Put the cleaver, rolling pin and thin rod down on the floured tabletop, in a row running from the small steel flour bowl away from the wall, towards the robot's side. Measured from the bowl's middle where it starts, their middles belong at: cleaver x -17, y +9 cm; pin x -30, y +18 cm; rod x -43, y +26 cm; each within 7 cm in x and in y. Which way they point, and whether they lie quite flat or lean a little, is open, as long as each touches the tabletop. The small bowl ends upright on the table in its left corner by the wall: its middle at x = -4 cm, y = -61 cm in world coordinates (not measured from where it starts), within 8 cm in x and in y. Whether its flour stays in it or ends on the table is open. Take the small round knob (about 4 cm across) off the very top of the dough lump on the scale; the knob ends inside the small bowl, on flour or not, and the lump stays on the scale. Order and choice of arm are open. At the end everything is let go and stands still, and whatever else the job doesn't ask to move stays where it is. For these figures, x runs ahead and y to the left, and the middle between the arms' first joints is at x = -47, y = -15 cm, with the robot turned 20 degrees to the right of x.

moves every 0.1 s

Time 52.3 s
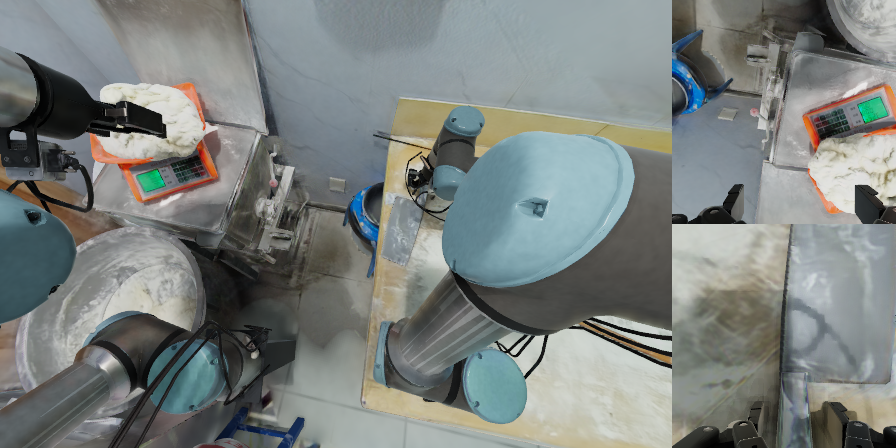C568 R565692349500600500404500529048 L416589325500588548400498503087

hold
R500500499500500500460
R500500499500500500473
R500500499500500500474
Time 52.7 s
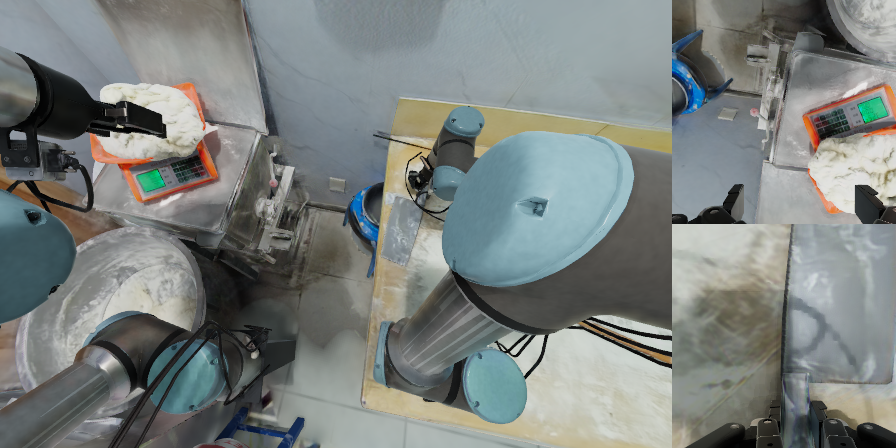C568 R565692349500600500404500529027 L416589325500588548400498503087

R500500499500500500474
R500500499500500500473
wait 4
R500495499
R500490499
R500485499
R500481500
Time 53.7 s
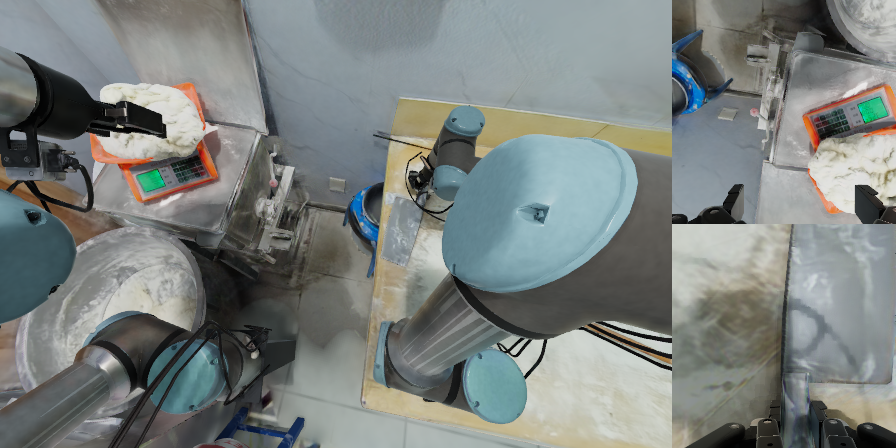C568 R565690348500600500404500529027 L416589325500588548400498503087

R501479501
R500478501
R500477501
R501477501
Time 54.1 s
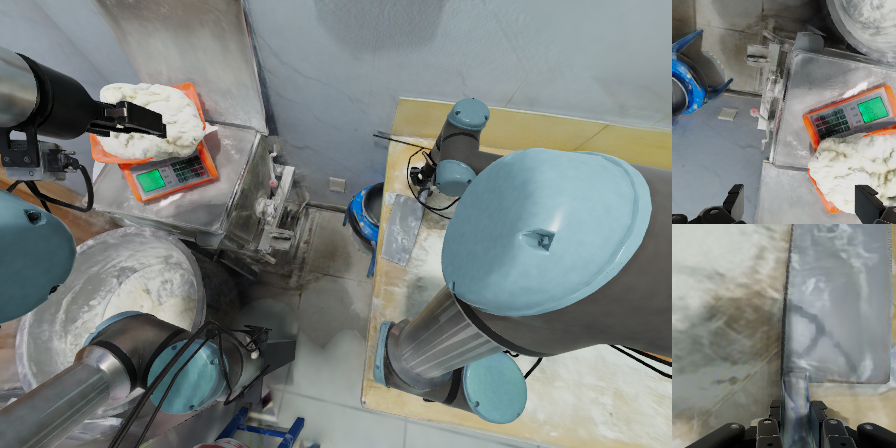C568 R565686348500600500404500529027 L416589325500588548400498503087

R501482501
R500487501
R500492501
R500495501
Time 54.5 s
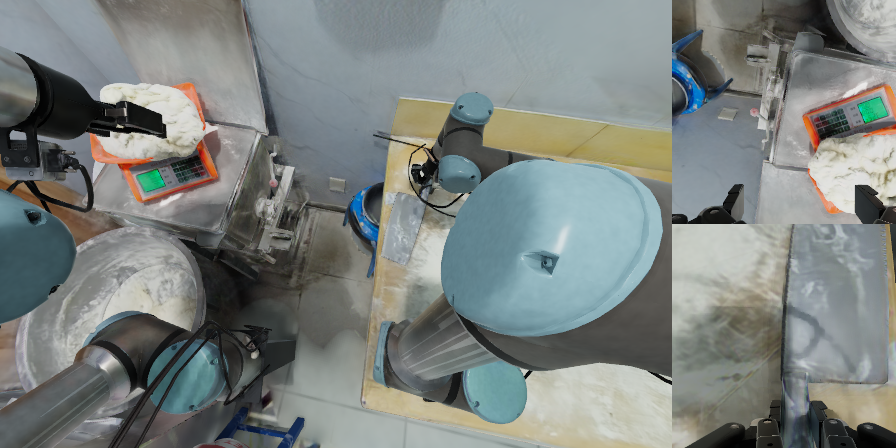C568 R565683348500600500404500529027 L416589325500588548400498503087

R500496501
R501497501
R500497501
R500498501
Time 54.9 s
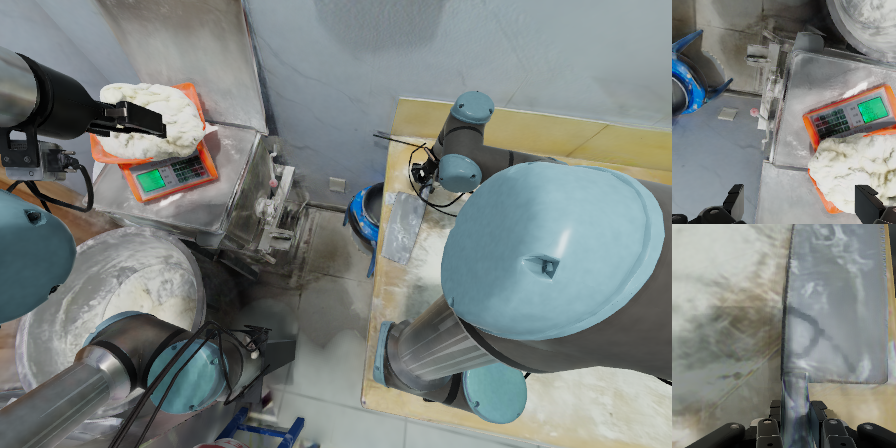C568 R565682348500600500404500529027 L416589325500588548400498503087

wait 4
R501501500
R504501500499499500490
R508501499499497500490
R514501499499495500490
